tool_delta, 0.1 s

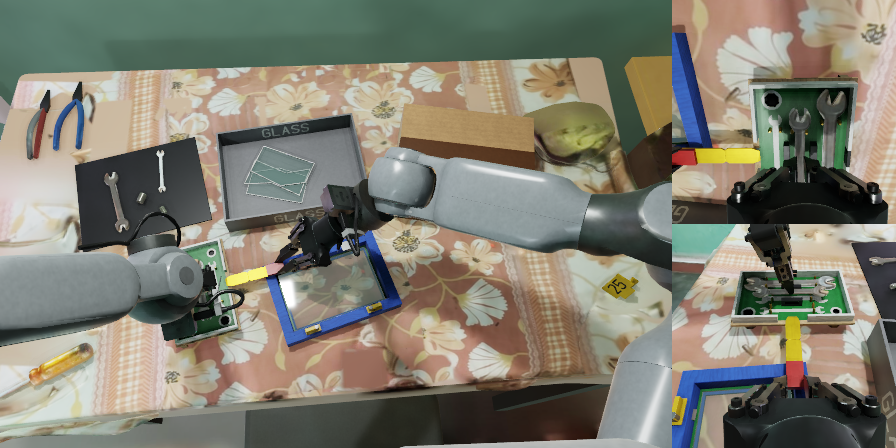R -102 877 305, -64 74 -18, -28 0 96, 20. L -242 869 262, -8 97 25, -96 0 -28, 9. Camera 916, 0 91 41, 100 0 0

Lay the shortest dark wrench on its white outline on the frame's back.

R500500500500500500480 L499500502500500500491
